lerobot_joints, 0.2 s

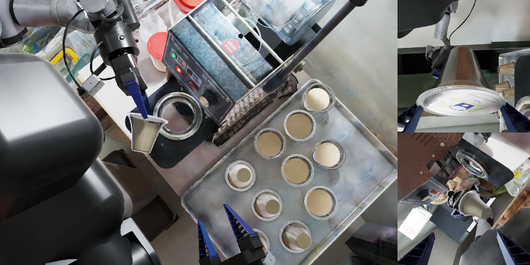R joints 33 -47 -50 -118 -141 93 -25, 170 -264 324, 32 89 -32, -80 6 -60, 77. L joints -20 53 -27 -116 136 65 -95, 196 -3 285, -35 -93 -5, 2 5 -100, 92. Camera 191 -191 951, 11 13 -99, 76 -65 0
{"right_j1.pos": 33.1, "right_j2.pos": -47.3, "right_j3.pos": -49.6, "right_j4.pos": -118.0, "right_j5.pos": -141.2, "right_j6.pos": 93.2, "right_j7.pos": -24.8, "right_grip.pos": 75, "left_j1.pos": -20.0, "left_j2.pos": 52.8, "left_j3.pos": -26.8, "left_j4.pos": -116.1, "left_j5.pos": 136.5, "left_j6.pos": 64.8, "left_j7.pos": -94.7, "left_grip.pos": 89}

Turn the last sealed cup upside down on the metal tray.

{"right_j1.pos": 27.2, "right_j2.pos": -52.2, "right_j3.pos": -44.1, "right_j4.pos": -116.5, "right_j5.pos": -147.2, "right_j6.pos": 94.6, "right_j7.pos": -33.1, "right_grip.pos": 75, "left_j1.pos": -16.9, "left_j2.pos": 44.4, "left_j3.pos": -34.7, "left_j4.pos": -121.2, "left_j5.pos": 134.6, "left_j6.pos": 47.5, "left_j7.pos": -104.9, "left_grip.pos": 86}
